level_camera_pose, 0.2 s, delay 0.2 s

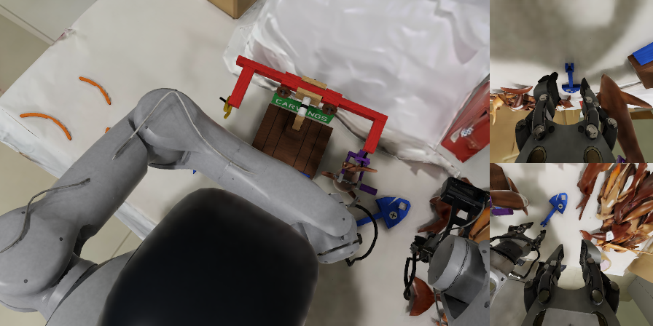R 331 1000 82, 11 97 23, 91 0 -41, 31. L 200 1160 136, 25 96 11, -35 -1 94, 38. Camera 1221, 0 97 23, 100 0 0
R583750271511597523591500459031 L550790284525596511465499594038

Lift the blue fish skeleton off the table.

R583750270510597523591500459032 L551792284525596510464500593038
